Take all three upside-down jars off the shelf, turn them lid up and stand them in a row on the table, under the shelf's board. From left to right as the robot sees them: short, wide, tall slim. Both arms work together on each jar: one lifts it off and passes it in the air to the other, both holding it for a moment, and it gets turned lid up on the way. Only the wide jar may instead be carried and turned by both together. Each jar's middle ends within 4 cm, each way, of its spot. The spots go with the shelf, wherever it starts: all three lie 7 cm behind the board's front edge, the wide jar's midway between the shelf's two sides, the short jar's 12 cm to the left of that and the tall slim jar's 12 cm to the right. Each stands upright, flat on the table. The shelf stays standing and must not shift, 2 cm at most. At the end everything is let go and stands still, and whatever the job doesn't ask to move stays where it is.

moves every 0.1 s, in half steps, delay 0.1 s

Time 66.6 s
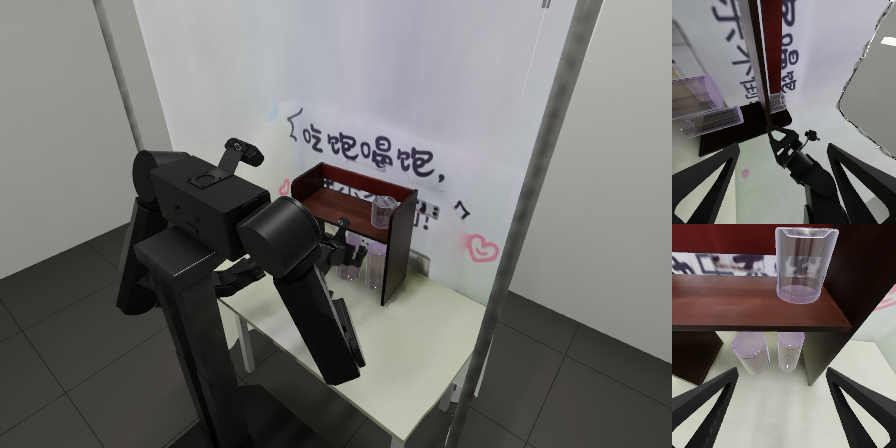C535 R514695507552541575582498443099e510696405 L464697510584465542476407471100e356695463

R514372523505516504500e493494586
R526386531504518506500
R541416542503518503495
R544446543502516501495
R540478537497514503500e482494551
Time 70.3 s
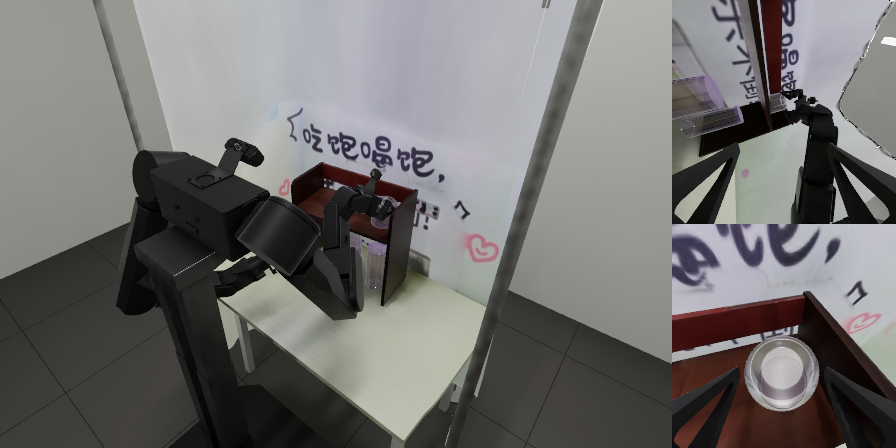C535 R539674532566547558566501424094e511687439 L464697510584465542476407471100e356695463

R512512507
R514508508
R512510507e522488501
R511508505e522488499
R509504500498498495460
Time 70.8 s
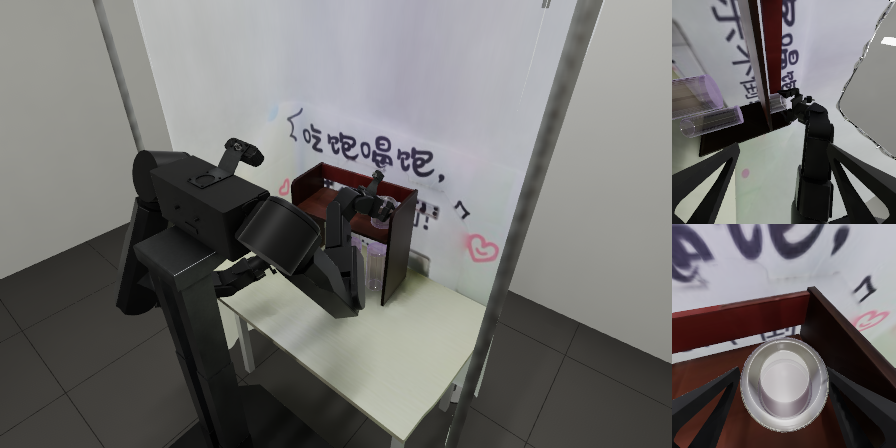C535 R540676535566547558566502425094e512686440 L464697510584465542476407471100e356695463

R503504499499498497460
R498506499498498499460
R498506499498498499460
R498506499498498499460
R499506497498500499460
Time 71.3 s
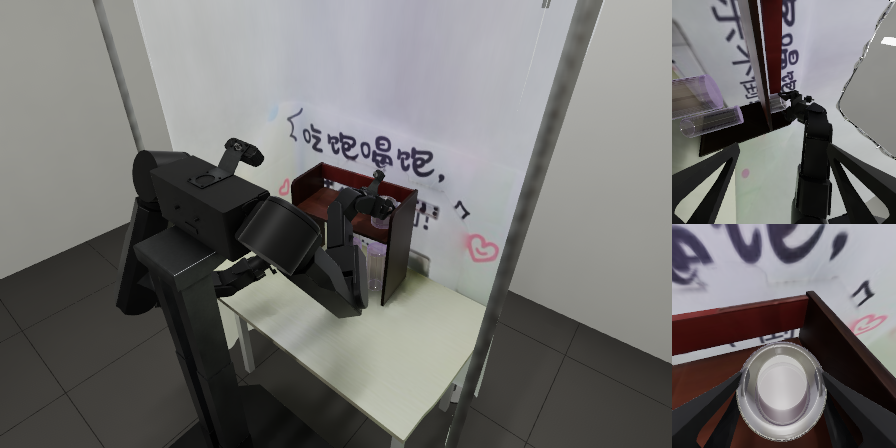C535 R541675535566546559566501425073e513686440 L464697510584465542476407471100e356695463

R501504498
R501504498
R501504498
R501504498
hold
R498494495
R492486492
R477476477504498502490
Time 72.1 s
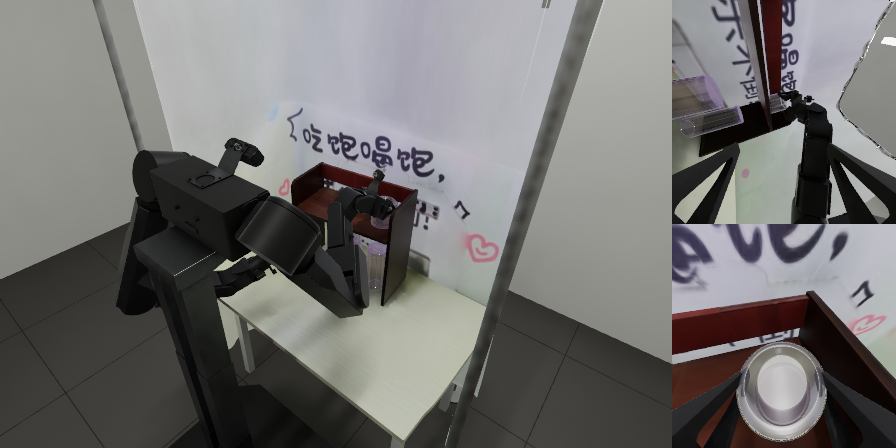C535 R541675535567547558566500425073e514686439 L464697510584465542476407471100e356695463

R465468465507498503490
R452470450514496504490
R443476446515494506490
R448482444515496506490
R449480447517496505490
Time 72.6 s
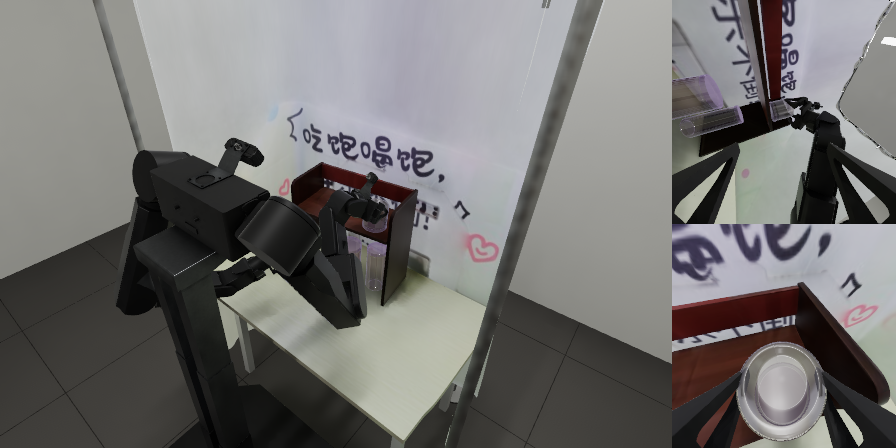C535 R533673525564548560566505425073e512689433 L464697510584465542476407471100e356695463

R448480444517496505490
R443484440516494507490
R444486443521492511490
R443488446529492515490
R447494461533492519490
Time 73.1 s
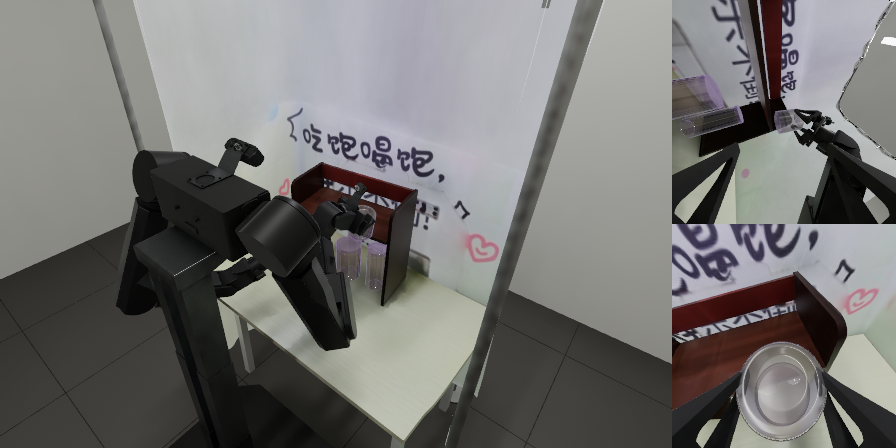C535 R521672512558543569568520430073e505696422 L464697510584465542476407471100e356695463

R453500473534490522490
R464500482532492521490
R471500481532492521490
R472500483534494522490
R483500479534498522490e438516433
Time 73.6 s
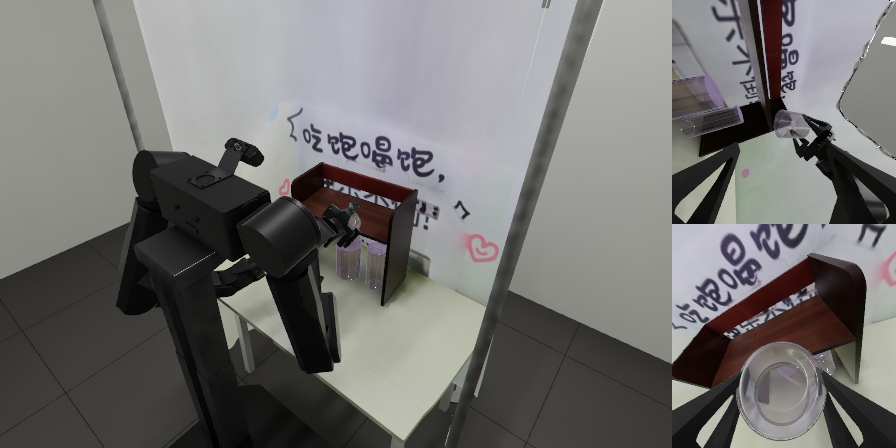C535 R509675509543532585568550447073e495701409 L464697510584465542476407471100e356695463

R480502480533496523490
R482502481535496524490
R485502485536496522490
R491510485532498523490
R497524488530498522490
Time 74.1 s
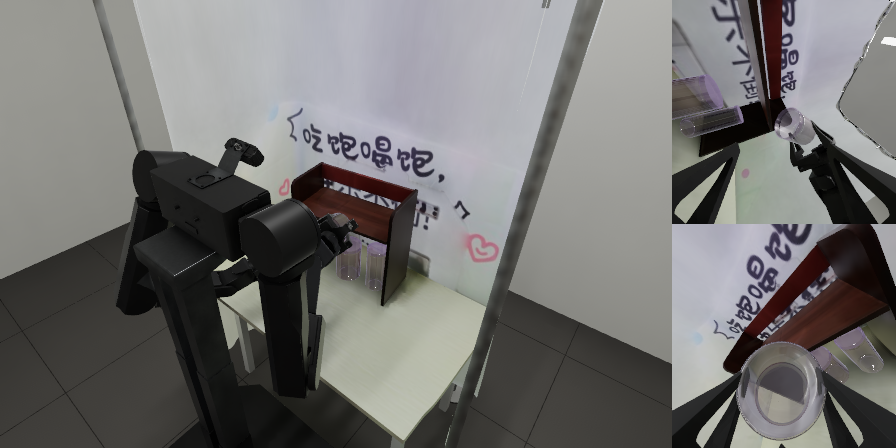C535 R502676506530511595560575472073e484703393 L464697510584465542476407471100e356695463

R500534489528498521490
R504542491525498522490 L506500496
R504544491525496522490 L511500494502502501500
R504544491525496522490 L530496487502504501500
R504544491522498519490 L546494481502506501500
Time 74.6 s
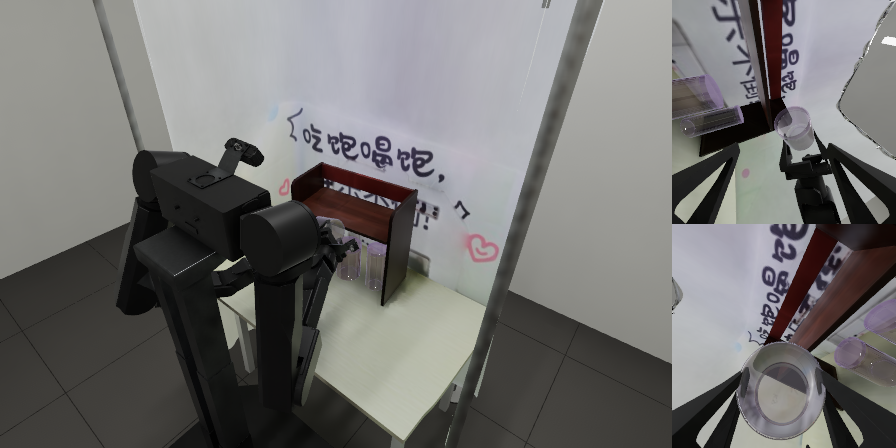C535 R498680505522487597544590502073e478702384 L464697510584466542477407471100e356695463

R507536494512500512490 L541490481501506498500
R508530497509500510490 L537488486501506498492
R507514494513500510490 L532492486503504499492
R507516494509500508490 L536488483503504497495
R509514495508502508490 L532490486
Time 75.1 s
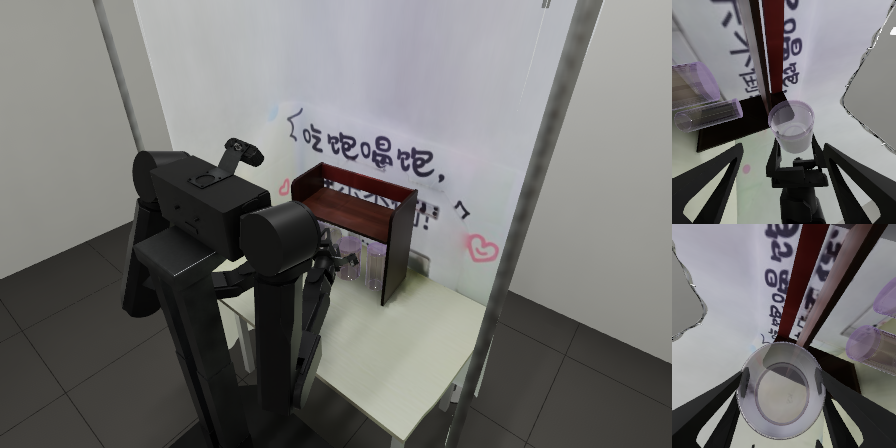C535 R496686505520476595534593517073e478702382 L471697507586467539477407472091e360697463

R510510498508502506490 L526494490502504501500
R508508497507502505490 L525496489
R509504500 L519494491
R505502498508502506490 L514494493
R503502497515500511490 L511496496
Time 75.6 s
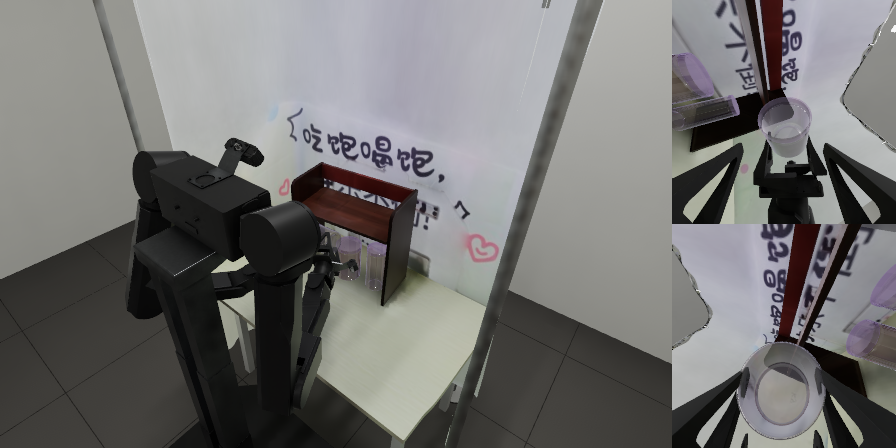C535 R496689504520472594530593522073e478702382 L475696505586467538477407472091e363698462

R503514499513500510490 L511496496
R505508502508500506490 L509496495
R508500508 L509496495
R506488507e489502510 L508496497
R505486504e488502508 L505498498
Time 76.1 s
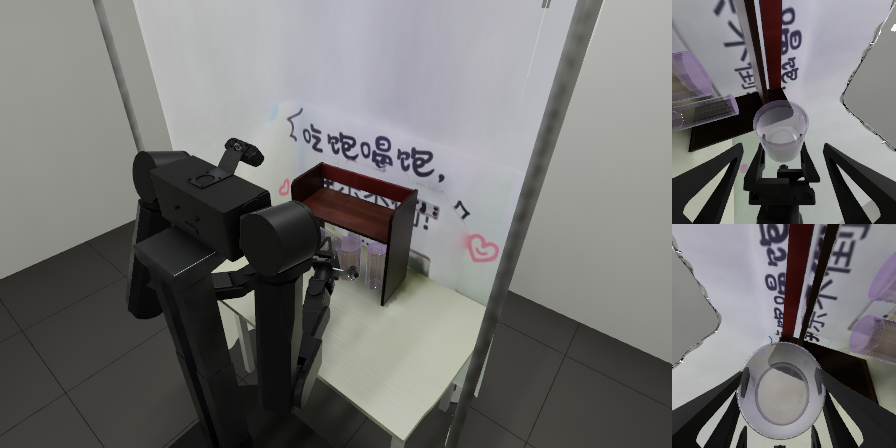C535 R496692503520467592525593528073e478702383 L475696505586466538476407472091e363698462

R505486504504504502490
R508488501502506501490
R506490501
R503492499
R503492499
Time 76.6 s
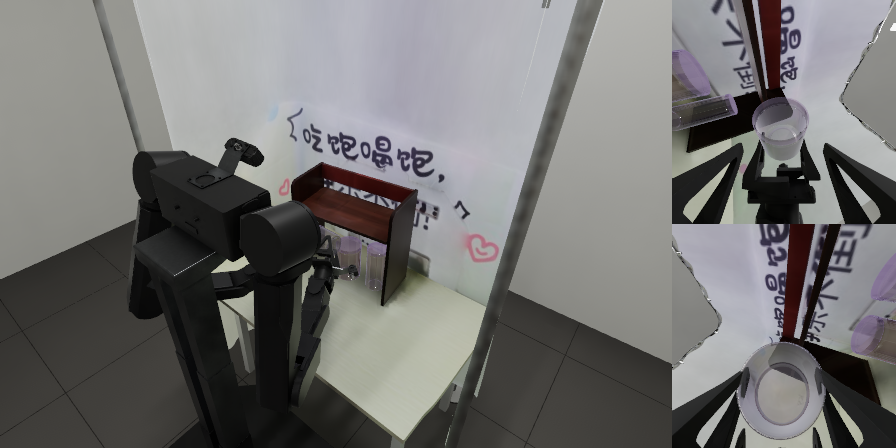C535 R496691504521467592524593528073e477702384 L476695505586466538476407471091e364698462

R500494500
R500494500
hold
hold
hold
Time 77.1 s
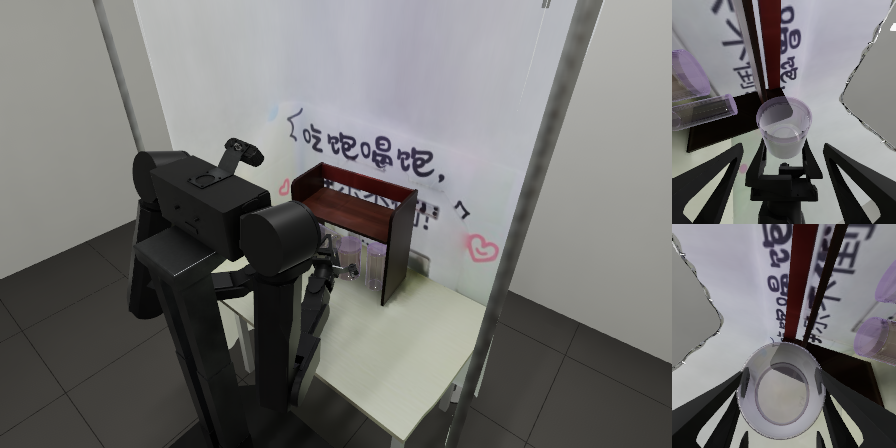C535 R496690504521466592525593529073e477702384 L476695505586466538476407471091e364699463

hold
L509496504
L519494506
L530486511
L536484513
L533484514
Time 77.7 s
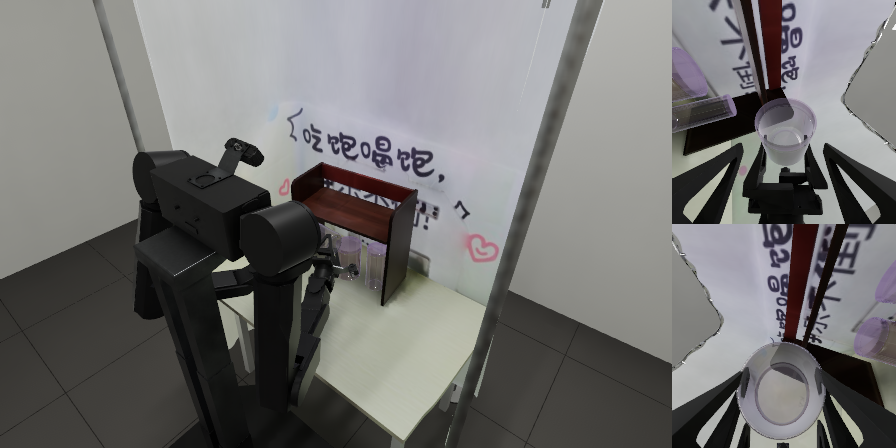C535 R496690504521466592525593529073e477702384 L480694506586467538476407472091e367700463

L529486513
L518492508
L515494506
L515498506
L516494507
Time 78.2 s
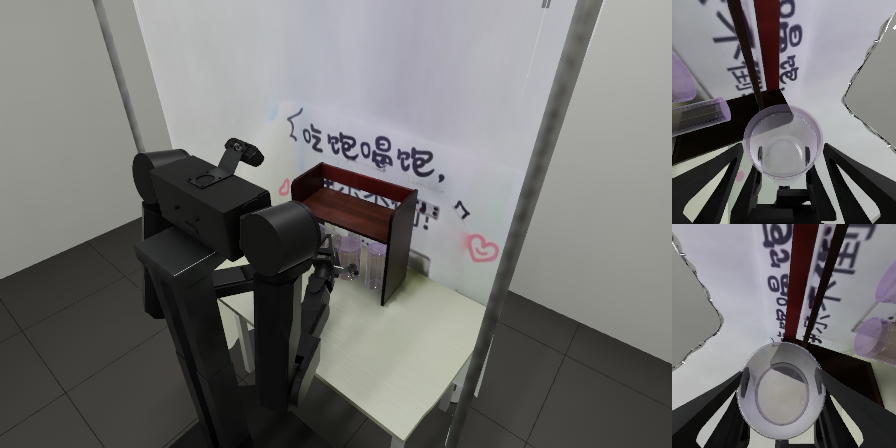C535 R496690504521466592525593529073e477702384 L486691509586466538476407471091e372701465

L515496506
L513500506
L513500506
L515500506
L514500504
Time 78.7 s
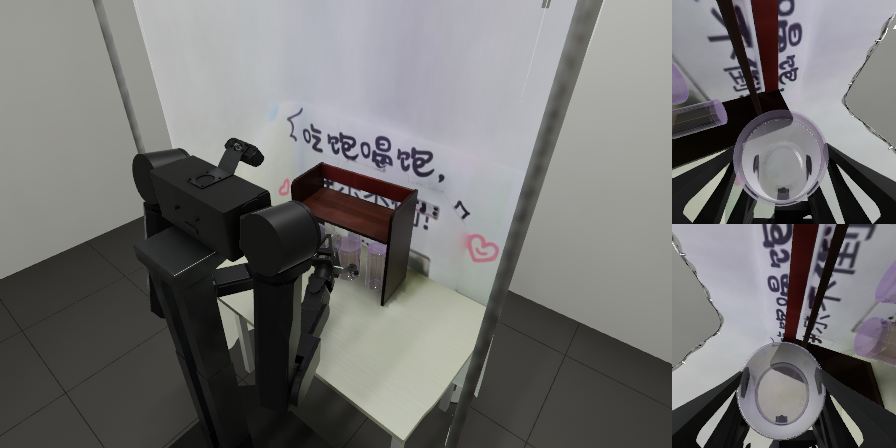C535 R496690504521466592525593529073e477702384 L489689510586465538475407471091e375702466

L507504503500502500460
L502506501499502502460
R500504500 L500506500499500502460
R500504500 L498504499500500500460
R500504500 L498504499500500500460
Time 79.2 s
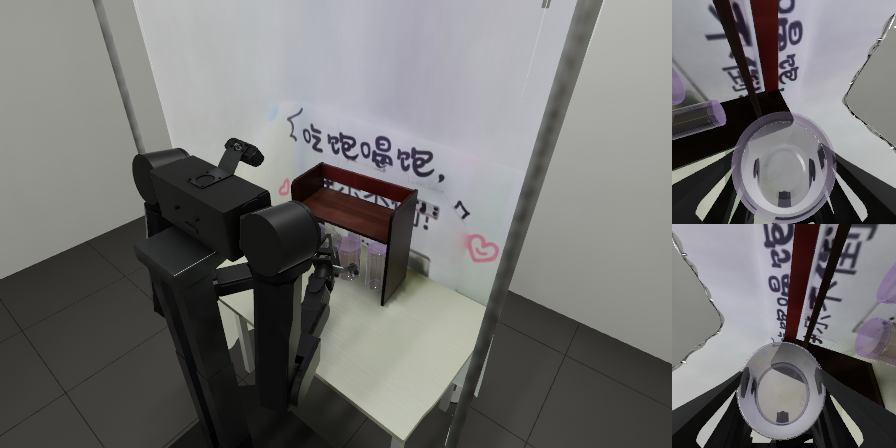C535 R496689504521466592525592529073e477702384 L490689511586466537476407471079e377702467

R500504500 L498506499
R500504500 L498506499
L498506499
L498504499
L499504502
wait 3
R500500500500500500519
R500500500502500501519
R500500500500500500517
